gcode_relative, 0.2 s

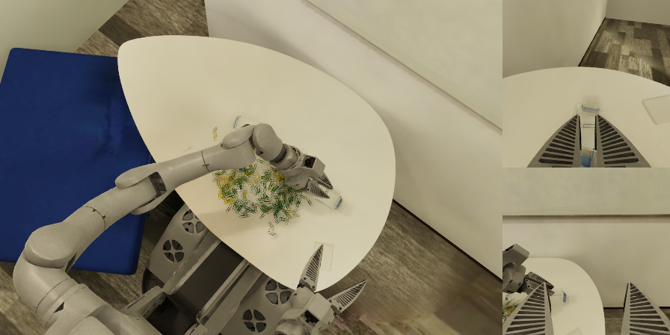R 433 -258 284, 92 -2 -39, -1 -100 1, 119. L 625 -115 74, 21 -66 -72, -95 -31 1, 23. Camera 231 -139 1383, 22 18 -96, 64 -77 0

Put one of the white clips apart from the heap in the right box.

T2 G91 G1 X0.1 Y-0.9 Z-0.5
